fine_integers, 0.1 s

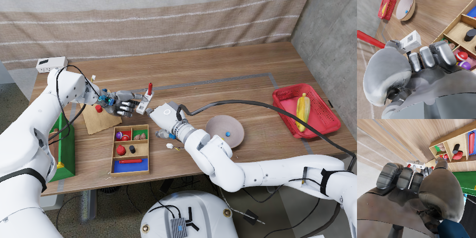R 474 93 195, 38 12 -91, -90 -17 -40, 49, tips -54 -133 235, -52 -194 236, -20 -142 134, 1 -143 131, 21 -149 124. L 620 120 146, -28 -95 -16, 10 14 -99, 19, tips -63 151 217, -63 179 218, -32 149 122, -11 150 120, 9 156 113. Camera 68 86 850, 53 -10 -84, -18 -98 0
47426,9347,19519,-21500,17548,-3186,4926,-5432,-13298,23484,-5154,-19438,23577,-2003,-14250,13440,118,-14275,13110,2070,-14892,12366,61969,12010,14557,-3901,-22544,19301,1899,-6265,15108,21737,-6289,17907,21808,-3171,14900,12242,-1063,15041,11968,917,15639,11271

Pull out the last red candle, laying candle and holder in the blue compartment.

49178,6981,20771,-21635,17505,-3971,5013,-5432,-13298,23483,-5154,-19438,23577,-2003,-14250,13440,113,-14288,13096,2070,-14892,12366,61880,9971,14747,-4566,-22820,18418,0,-6265,15105,21738,-6287,17903,21807,-3172,14903,12237,-1063,15041,11968,911,15654,11254
